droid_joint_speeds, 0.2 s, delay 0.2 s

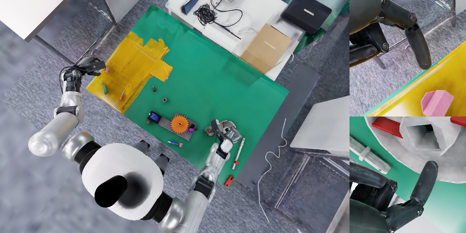R joints -39 -9 16 -36 66 4 15, 540 -324 30, 17 -7 -98, 90 -39 19, 55, tips 87 123 69, 57 145 147, 33 96 74, 11 104 76, -12 113 68. L joints -16 26 38 -59 -62 -36 -14, 371 594 81, 22 -31 -92, -90 -42 -8, 55, tips 54 -119 103, 2 -149 153, -10 -96 73, -31 -98 75, -50 -97 68. Camera 291 -68 1117, 11 7 -99, 59 -80 1

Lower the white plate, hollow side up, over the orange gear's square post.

[-0.04, 0.03, 0.00, 0.09, 0.00, -0.05, 0.02, 0.61, -0.026, 0.018, -0.016, -0.005, -0.030, -0.006, 0.000, 0.000, 0.000, 0.000, 0.000, 0.000, 0.000, 0.000, 0.000, 0.00, 0.00, 0.00, 0.00, 0.00, 0.00, 0.00, 0.41, 0.000, 0.000, 0.000, 0.000, 0.000, 0.000, 0.000, 0.000, 0.000, 0.000, 0.000, 0.000, 0.000, 0.000, 0.000]
